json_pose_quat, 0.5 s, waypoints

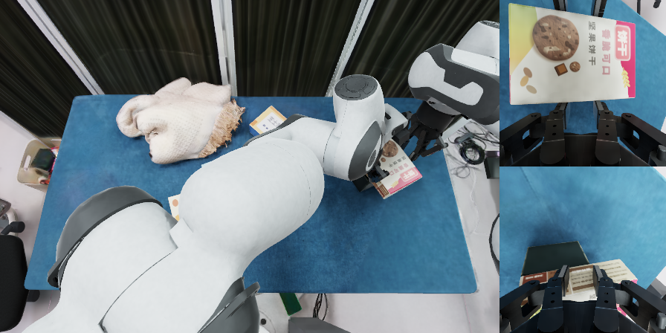R 528 -422 132, -35 14 -93, -86 -44 26, 30. L 469 -311 133, -12 -37 -92, -85 -44 29, 30. Camera 188 -13 874, 37 0 -93, 1 -100 0
{"right": {"position": [0.528, -0.422, 0.132], "rotation": [0.037, 0.827, -0.530, -0.185], "gripper": 0.030}, "left": {"position": [0.469, -0.311, 0.133], "rotation": [0.197, 0.846, -0.494, 0.042], "gripper": 0.030}}

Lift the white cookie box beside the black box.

{"right": {"position": [0.532, -0.432, 0.127], "rotation": [0.031, 0.828, -0.523, -0.199]}, "left": {"position": [0.464, -0.303, 0.127], "rotation": [0.189, 0.848, -0.490, 0.065]}}
